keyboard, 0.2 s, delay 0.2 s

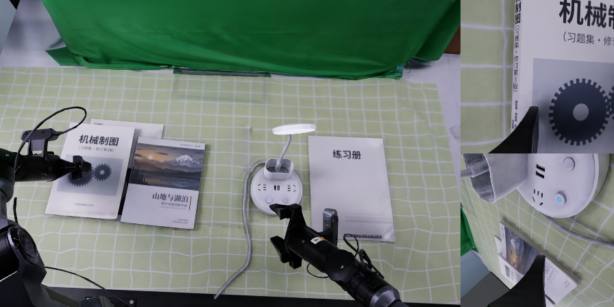R 113 854 174, -47 70 53, 6 62 -78, 77. L -399 886 322, 24 91 33, 97 -24 -4, 87. Camera 949, 1 93 38, 100 -1 0

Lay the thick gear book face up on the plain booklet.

R> a54 f1 w1 i4 q1 L> f18 s1 z10
